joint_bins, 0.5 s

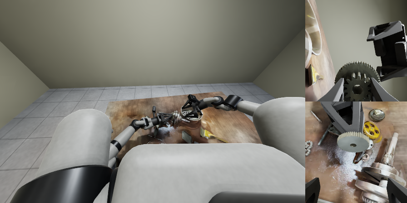R joints -11 76 -27 -119 26 0 -58, 424 -156 204, 0 76 -65, 100 0 0, 69. L joints 5 29 -29 -98 80 38 -38, 424 -66 160, 28 -95 14, -21 8 98, 27. Torso joints 680. Base. Camera 62 60 679, 70 0 -72, -1 -100 0

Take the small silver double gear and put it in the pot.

128 128 128 128 128 128 128 199 132 119 127 134 131 125 125 27 128 128 128 128
